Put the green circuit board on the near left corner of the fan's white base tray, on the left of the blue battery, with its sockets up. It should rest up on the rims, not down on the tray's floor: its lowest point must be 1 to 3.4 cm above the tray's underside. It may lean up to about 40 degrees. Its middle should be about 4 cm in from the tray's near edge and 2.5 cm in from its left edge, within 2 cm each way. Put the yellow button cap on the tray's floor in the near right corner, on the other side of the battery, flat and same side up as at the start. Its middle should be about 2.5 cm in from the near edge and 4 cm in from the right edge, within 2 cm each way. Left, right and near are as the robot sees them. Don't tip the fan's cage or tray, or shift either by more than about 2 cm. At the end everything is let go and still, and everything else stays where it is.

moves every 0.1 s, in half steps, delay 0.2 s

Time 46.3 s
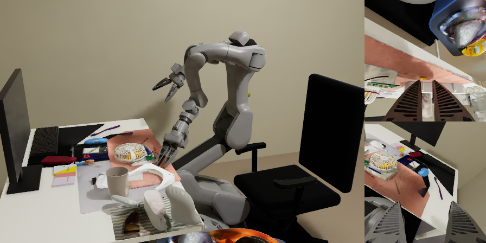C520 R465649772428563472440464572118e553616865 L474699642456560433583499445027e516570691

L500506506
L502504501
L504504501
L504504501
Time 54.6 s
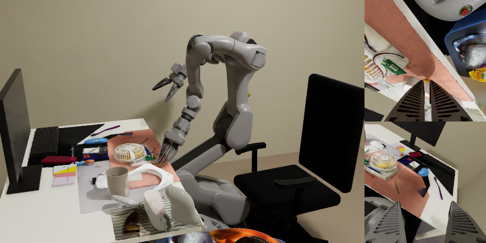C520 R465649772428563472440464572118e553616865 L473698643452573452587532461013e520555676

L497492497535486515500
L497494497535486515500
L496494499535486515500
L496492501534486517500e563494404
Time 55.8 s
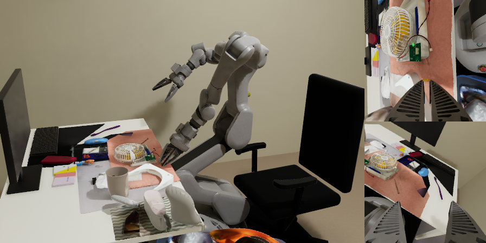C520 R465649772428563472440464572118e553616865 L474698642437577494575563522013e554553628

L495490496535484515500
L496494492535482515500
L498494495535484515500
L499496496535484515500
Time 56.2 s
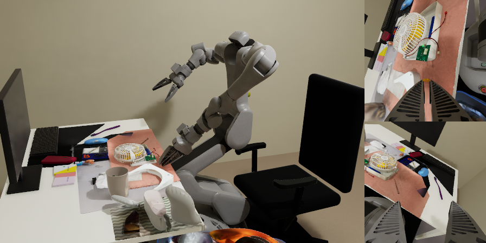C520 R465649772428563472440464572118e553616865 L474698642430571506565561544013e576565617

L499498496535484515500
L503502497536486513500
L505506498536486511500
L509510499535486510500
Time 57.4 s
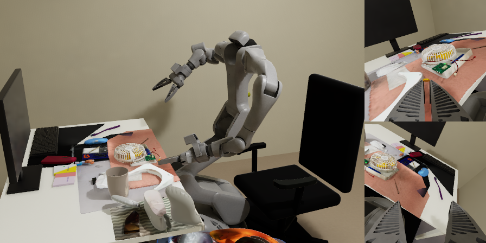C520 R465649772428563472440464572118e553616865 L473696642408533522530522593013e578593615

L501510503521492508500
L504514506521492506500
L507514509514496503500
L504510508513496505500
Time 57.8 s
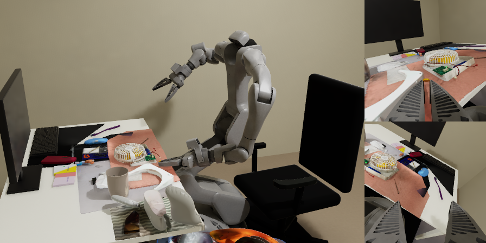C520 R465649772428563472440464572118e553616865 L473698642406525521524510596013e573602618

L499506502517494506500
L504508508514496503500e510530508
L504510506e517514500
L509518499
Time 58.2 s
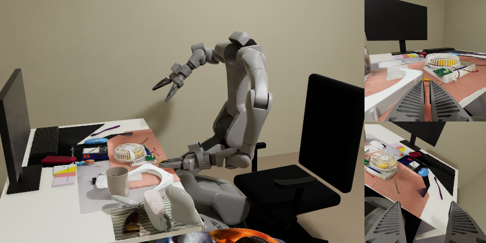C520 R465649772428563472440464572118e553616865 L473698643404519520521501598013e571609620

L506516500
L501510498
L499506497
L497504497e513504498
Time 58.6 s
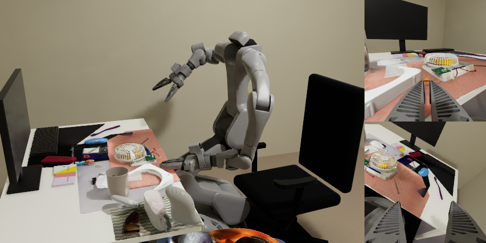C520 R465649772428563472440464572118e553616865 L474700644404519521521499598013e573611620

L496502499e516504497
L508514501
L505510504
L501504503
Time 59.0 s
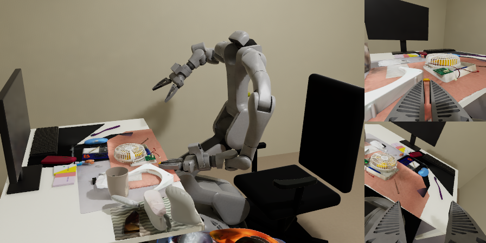C520 R465649772428563472440464572118e553616865 L473700643404519520520499598013e575612620

hold
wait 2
L499504502
L499506502
L500504500500500500521
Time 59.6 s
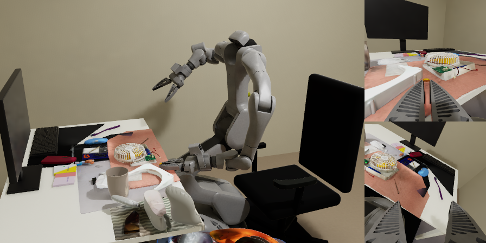C520 R465649772428563472440464572118e553616865 L474701643404519520520499598013e575612620

L500500500500500500521
L499500497500500500513
hold
L499500496
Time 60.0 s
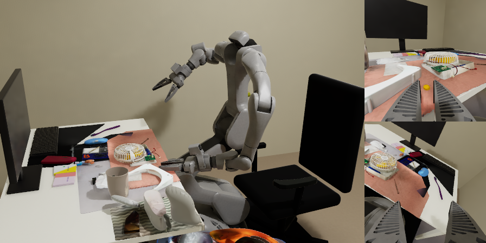C520 R465649772428563472440464572118e553616865 L474702644404519521521499598032e575613621

L499500496
L499500496
L499486497
L499474497
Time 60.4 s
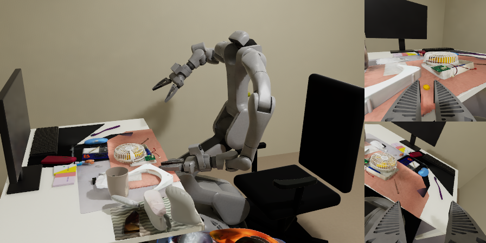C520 R465649772428563472440464572118e553616865 L474702644404519521521499598033e575612620

L499472502491510495500
L499476504483518489500e539430474
L494474498475522487500e545420476
L496478494473524486500
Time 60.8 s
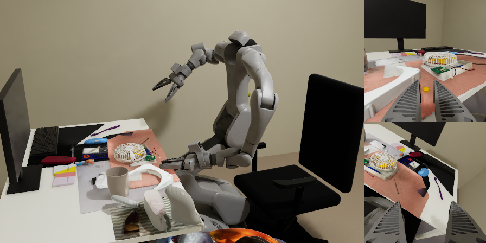C520 R465649772428563472440464572118e553616865 L474699644406523524525502597033e578606618

L492474493473526486500
L492474493473526486500
L492480493473526486500
L491484495473526486500
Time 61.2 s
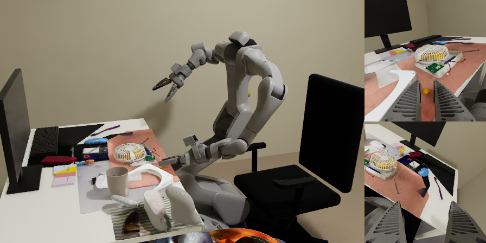C520 R465649772428563472440464572118e553616865 L475697645415539535543514589033e586592615

L491484495473526486500
L493486495471526485500
L492488497471526485500
L491486497473526486500
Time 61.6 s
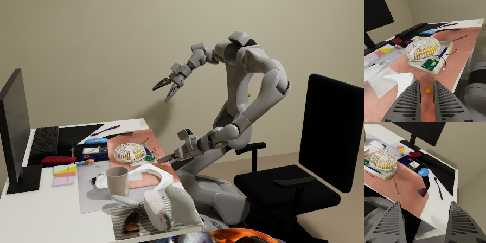C520 R465649772428563472440464572118e553616865 L475695644428556541561523576033e590583614

L492488499474526484500
L494492500472528483500
L494492500471528485500
L496494501473528486500
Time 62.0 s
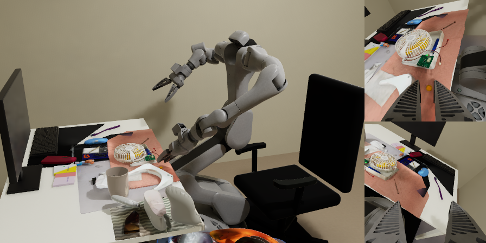C520 R465649772428563472440464572118e553616865 L475695644443571541576527559033e587577614

L496496501474528484500e432450511
L495498496472528483500e424448517
L486486493471528485500
L489494494471528485500
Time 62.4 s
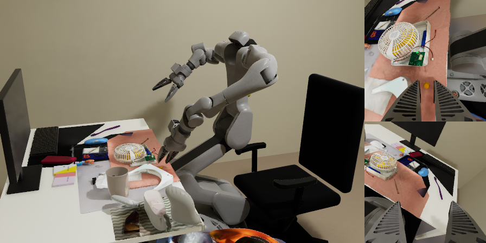C520 R465649772428563472440464572118e553616865 L476695645460584537589525539033e577570616

L495500496472528483500
L495500496470528483500
L495500496475524487500
L495502496480520491500
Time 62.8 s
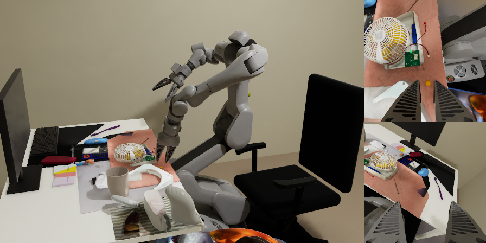C520 R465649772428563472440464572118e553616865 L475695644477594526597519517033e563562620

L496504494482518491500
L498502495486514493500
L499504496488514493500
L499506496486514491500
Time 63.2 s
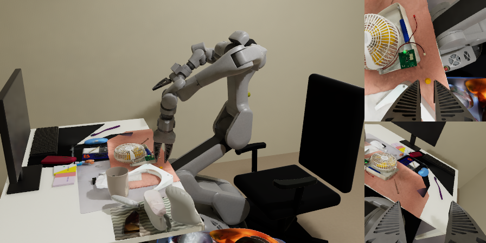C520 R465649772428563472440464572118e553616865 L474695644487598516599513502033e553558626

L499506497484516490500
L499506497486514493500
L499506496486514493500
L499506496486514491500
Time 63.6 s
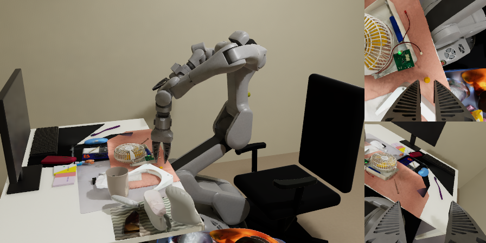C520 R465649772428563472440464572118e553616865 L474696644494599509599507492033e547557630

L497506497486514491500e472508519
L499504497491508497500e487508508
L503506497
L502504494
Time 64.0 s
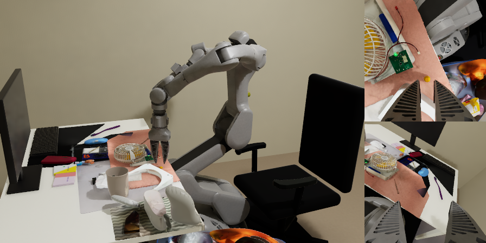C520 R465649772428563472440464572118e553616865 L474696644499600501599501484033e541557634

L500500494
L500500494
L500500494
L498500495
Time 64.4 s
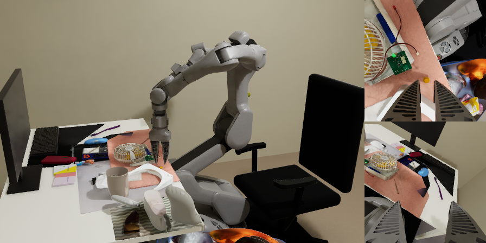C520 R465649772428563472440464572118e553616865 L474697644500600500599500484033e541558635

hold
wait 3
L500506500500502500492
L499510502500502500492
L502512505
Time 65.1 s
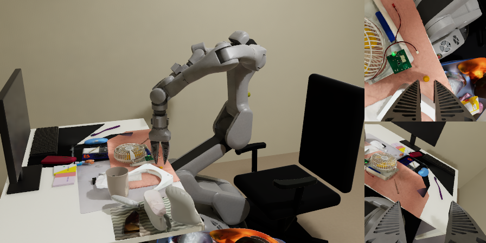C520 R465649772428563472440464572118e553616865 L474697643499600500599501483031e541558634

L502512505
L503512503
L501510503
L501510503
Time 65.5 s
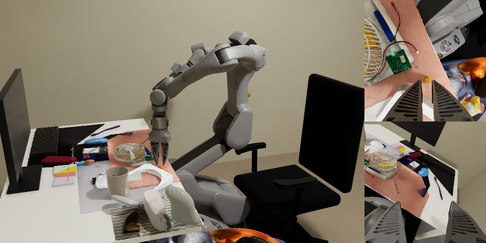C520 R465649772428563472440464572118e553616865 L474698643499600500599501483025e541558635

L501508503
L501508503
L501508503
L501508503
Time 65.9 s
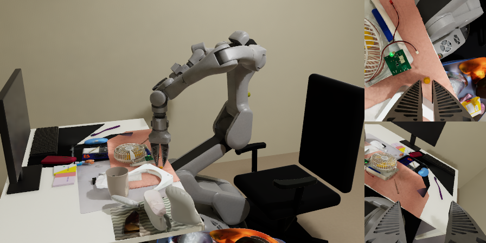C520 R465649772428563472440464572118e553616865 L474700643499600500599501483025e540559635

L501506503
L501506503
L501508503
L501508503
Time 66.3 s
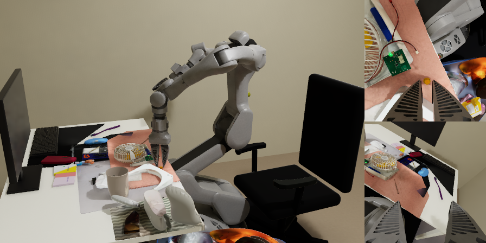C520 R465649772428563472440464572118e553616865 L474701643499600499599501483025e540560635

L501508503
L501506503
L501506503
L501508503
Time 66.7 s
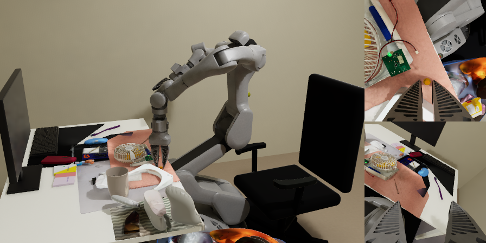C520 R465649772428563472440464572118e553616865 L474702643499600499599501483025e539560635

L501506503501500498486
L501504503501500498486
L502502505503500499494
L504500508
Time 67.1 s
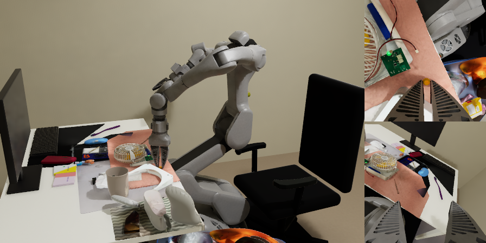C520 R465649772428563472440464572118e553616865 L473703643499600499599500483016e539561635

L504500506
L502500505
L502500505500500500506
hold
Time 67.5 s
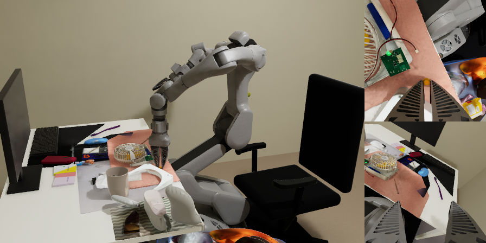C520 R465649772428563472440464572118e553616865 L474703643500600500599500483015e539561635

hold
hold
hold
L498480499
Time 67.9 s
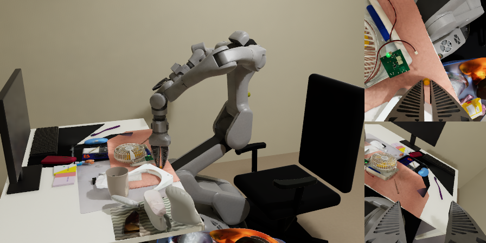C520 R465649772428563472440464572118e553616865 L474703643500600500599500483015e539561635

L498460499
L496428501500506500500
L492406505500512500500
L484432515501514503500
L482468521501512504500
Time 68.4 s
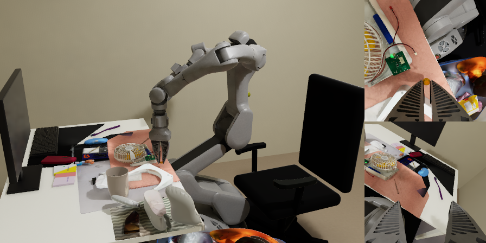C520 R465649772428563472440464572118e553616865 L475694644501600500598499480015e541557635

L485488522499510502500
L483490524497512501500
L484492522497512501500
L484494522498512499500
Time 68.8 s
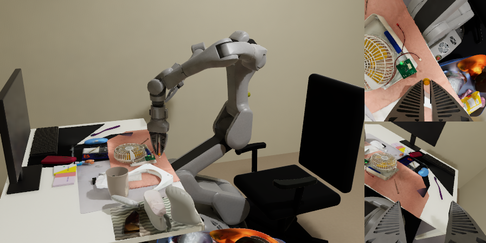C520 R465649772428563472440464572118e553616865 L472687649500600501596500472015e542553636

L488496517498508499500
L488498517500510500500
L486500521499512502500e483492524
L485500522497512501500e480492527
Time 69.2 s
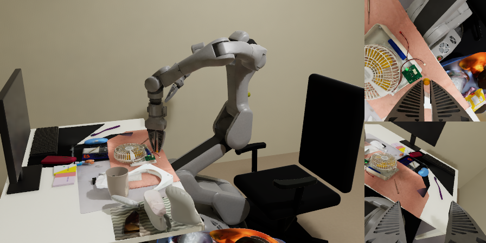C520 R465649772428563472440464572118e553616865 L469686654500600501594500466015e539552639

L482496525497512501500
L482496527500512500500
L487500525500512500500
L489502517500510500500
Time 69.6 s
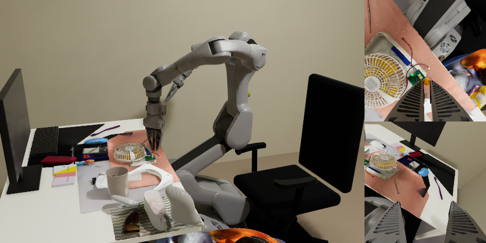C520 R465649772428563472440464572118e553616865 L466686659500600500591500458015e536552643

L488500517500512500500
L486500521497512501500
L485502522497512501500e482496527
L485502524497514501500e481498529
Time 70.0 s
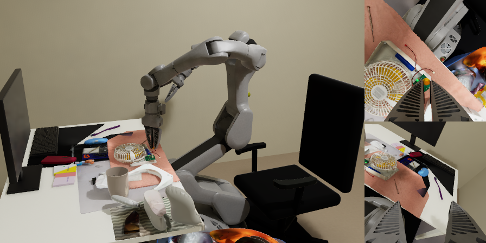C520 R465649772428563472440464572118e553616865 L464686663500600501587500452015e533553646

L482496525500514500500
L482496527500512500500
L490502516500508500500
L490502516499510502500
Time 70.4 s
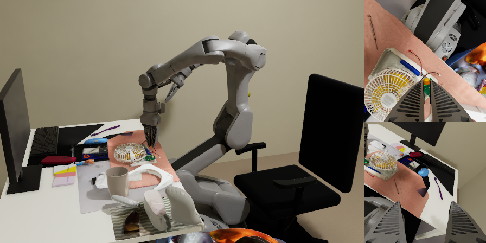C520 R465649772428563472440464572118e553616865 L461686669500600500583500444015e530553650

L485500518497512501500
L483500524497512501500e483502530
L483502524500512500500
L484500526500512500500
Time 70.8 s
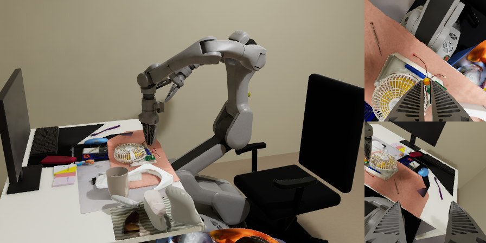C520 R465649772428563472440464572118e553616865 L459686673500600500579500438015e528554654

L485500529500512500500
L489502524500510500500
L487502519500508500500
L485502518497508501500e487504531
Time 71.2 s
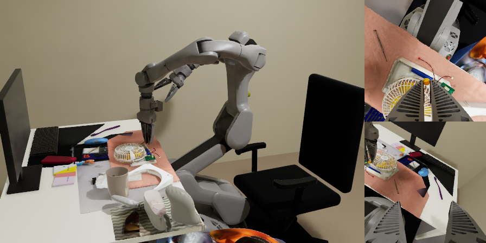C520 R465649772428563472440464572118e553616865 L456686679500600501574501432015e525555658

L484502522497510501500e485504535
L482498527500510500500
L482498527500508500500
L486502527500508500500
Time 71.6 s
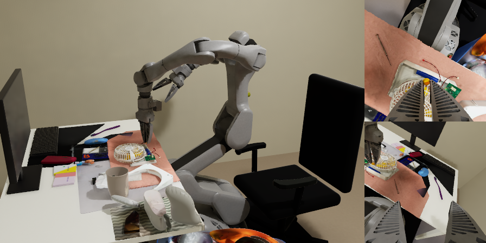C520 R465649772428563472440464572118e553616865 L453686682500600500569500428015e522556663

L487502525500508500500
L486506521
L487512519
L489514517
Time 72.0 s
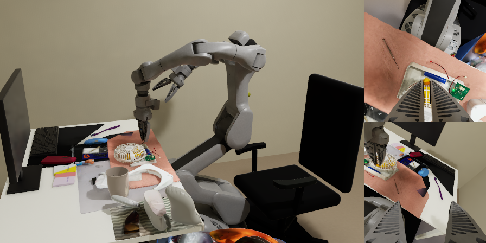C520 R465649772428563472440464572118e553616865 L450686688500600500566500425015e520559668

L492514516
L493512514e492510529
L493510512500502500500e492508529
L489504513
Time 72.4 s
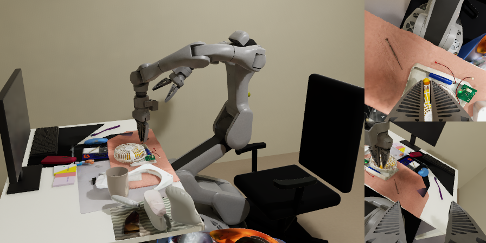C520 R465649772428563472440464572118e553616865 L448689691500600500566500424015e518562671

L490504511
L493508508
L495506509
L496506511
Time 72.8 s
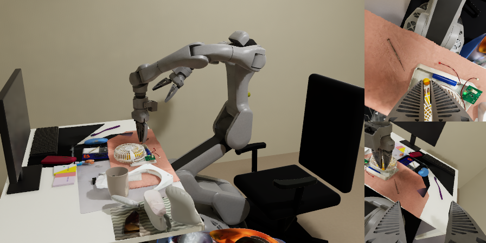C520 R465649772428563472440464572118e553616865 L447690693500600500565500424015e517564675

L497504509
L498504506
L499506502
L501508503e499502515
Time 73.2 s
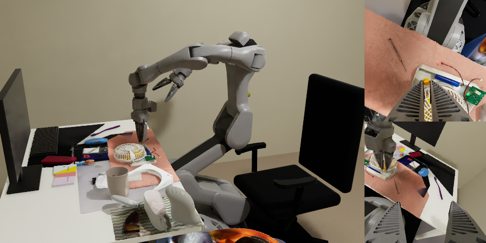C520 R465649772428563472440464572118e553616865 L446691694500600500565500424015e517565677

L499506502e498502516
L495500502
L495500502
L496502499
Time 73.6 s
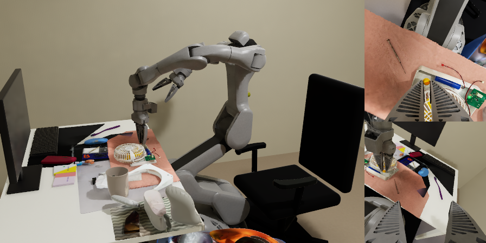C520 R465649772428563472440464572118e553616865 L446693695500600500565500424015e516566679

L496504499
L498506499
L498506499
L499506497
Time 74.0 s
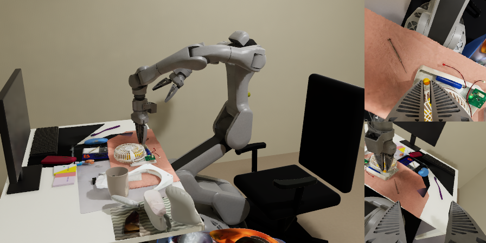C520 R465649772428563472440464572118e553616865 L446693695500600500565500424015e516566679

L499506497
L499506497
L499506497
L499506497
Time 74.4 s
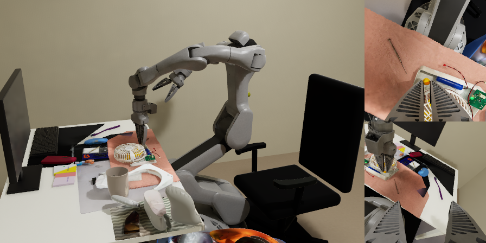C520 R465649772428563472440464572118e553616865 L446694695500600500565500424015e516567680

L497504497
L498502495
L499502496
L499502496
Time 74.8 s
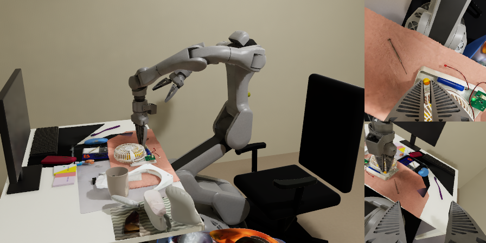C520 R465649772428563472440464572118e553616865 L446695695500600501565501424015e516568680

L498500495
L498500495
L499500496
hold
Le498498510
L497498497e498498510
L497494509
L500498506
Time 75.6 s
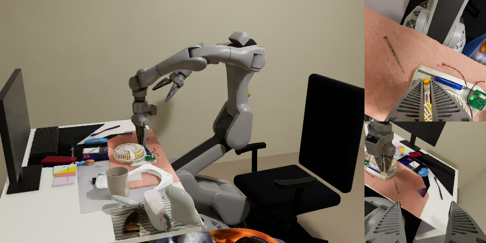C520 R465649772428563472440464572118e553616865 L446696694500600499565499424015e516568680

hold
hold
hold
hold
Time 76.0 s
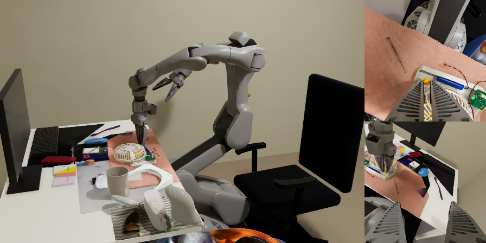C520 R465649772428563472440464572118e553616865 L446695695500600500565500424015e516568681

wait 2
L500504500
L500510500
L500512500
L503514499
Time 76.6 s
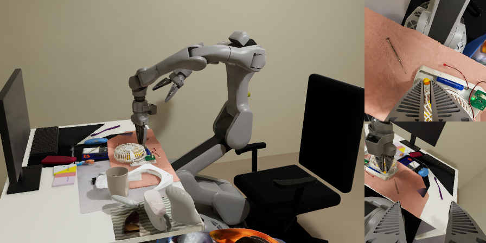C520 R465649772428563472440464572118e553616865 L446695695500600500565500424015e516568681

L503514499
L501512498
L501512496
L501510496
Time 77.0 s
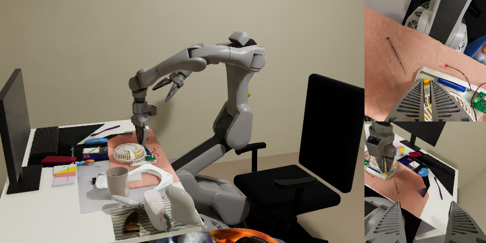C520 R465649772428563472440464572118e553616865 L445697695500600501565501424015e516569681

L502510494
L502510494
L502510494
L502510494
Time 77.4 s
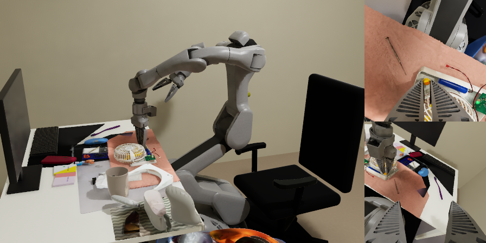C520 R465649772428563472440464572118e553616865 L445698696500600501565501424015e516570682

L502510494
L501510496
L499508496
L500508494
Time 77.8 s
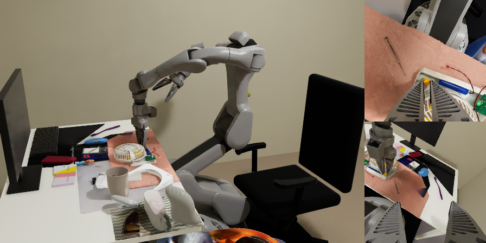C520 R465649772428563472440464572118e553616865 L446699696500600501565501424015e515571682

L502510494
L502510494
L502510494
L502508494
